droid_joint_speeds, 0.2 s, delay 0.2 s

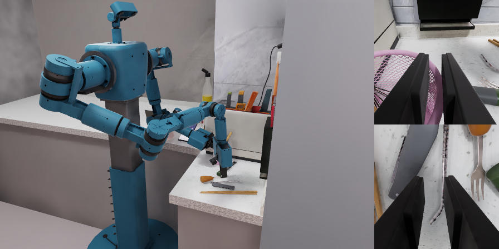R joints 157 -104 14 54 57 -87 36, 523 -46 55, 9 6 -99, -49 87 1, 15. L joints 79 90 123 102 32 -47 141, 469 120 96, 95 -10 -29, -10 -99 1, 9. Camera 746 -1150 695, -32 88 -34, 94 34 0

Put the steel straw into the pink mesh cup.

[0.00, 0.00, 0.00, 0.01, 0.00, -0.01, 0.00, 0.80, 0.00, 0.00, 0.00, 0.00, 0.00, 0.00, 0.00, 0.92]
